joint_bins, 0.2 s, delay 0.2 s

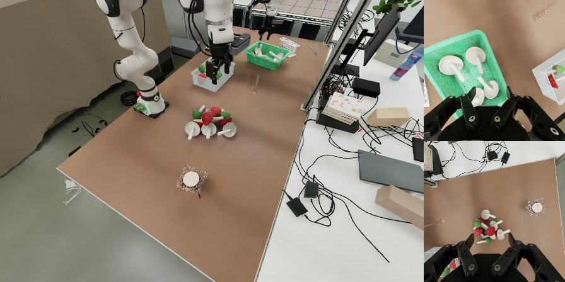R joints -12 0 6 -95 1 98 3, 566 -574 456, 5 2 -100, -15 -99 -3, 88. L joints -31 -5 23 -134 -10 126 31, 473 422 220, -4 -17 -98, -55 -82 17, 81. Camera 851 -1144 874, -31 51 -80, 87 48 -2

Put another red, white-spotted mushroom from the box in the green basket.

128 128 128 128 128 128 128 255 115 121 113 114 103 133 168 234
